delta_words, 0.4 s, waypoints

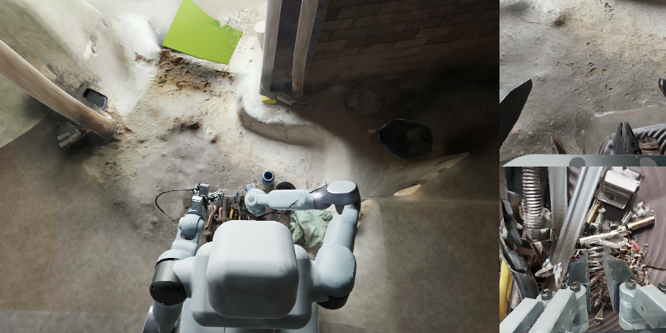R 26 1419 268, 0 100 0, 97 0 23, 14. L -193 1302 391, 14 60 79, 98 1 -18, 101. Camera 1533, 0 94 35, 100 0 0

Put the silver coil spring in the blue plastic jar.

R right 3 up 34 away 7 close 14
